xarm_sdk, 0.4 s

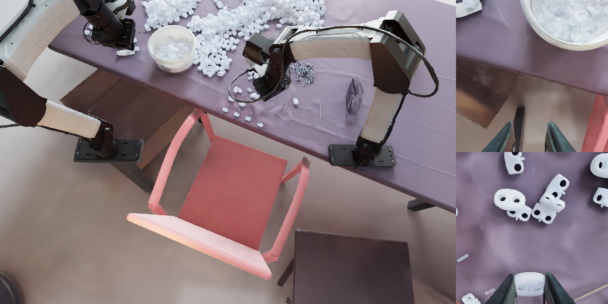R 186 -103 49, 4 6 -100, 58 -81 -2, 20. L 241 312 205, 29 -5 -96, -14 -99 1, 22. Camera -316 11 812, 37 1 -93, 3 -100 0
right.set_servo_cartesian([185.6, -103.4, 49.4, -178.8, -4.0, 35.5])
right.set_gripper_position(177)
left.set_servo_cartesian([241.1, 312.0, 205.4, 179.3, -17.2, -7.8])
left.set_gripper_position(193)

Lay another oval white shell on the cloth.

right.set_servo_cartesian([170.9, -57.7, 26.7, -179.1, 0.2, -20.8])
right.set_gripper_position(119)
left.set_servo_cartesian([241.1, 312.1, 205.3, 179.4, -17.1, -7.9])
left.set_gripper_position(192)
